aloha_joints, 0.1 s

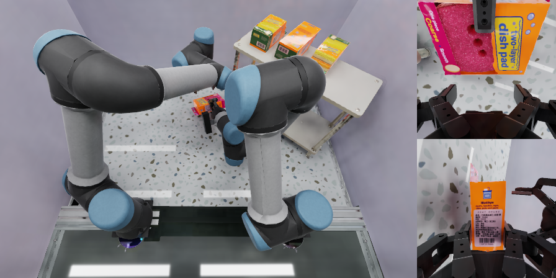R joints -162 -54 137 -234 -89 -91, 487 -2 89, 82 28 -50, 48 16 86, 38. L joints -217 -62 93 -121 -90 -236, 587 33 97, -1 1 -100, -32 95 1, 82. Camera -104 15 852, 48 0 -88, 0 -100 0
[-3.788, -1.076, 1.622, -2.103, -1.566, -4.118, 0.96, -2.828, -0.935, 2.400, -4.079, -1.556, -1.581, 0.45]

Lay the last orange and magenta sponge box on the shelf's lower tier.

[-3.787, -1.086, 1.620, -2.105, -1.566, -4.117, 0.96, -2.828, -0.935, 2.400, -4.079, -1.556, -1.581, 0.45]
